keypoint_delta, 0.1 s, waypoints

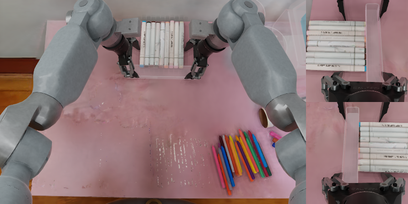R 100 1086 443, -35 94 0, 1 0 100, 91. L -45 1085 446, 34 94 -1, -2 0 -100, 92. Camera 1097, 0 96 28, 100 0 0

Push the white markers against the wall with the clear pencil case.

R501500508501501497501501506 L498502506502500495498500505
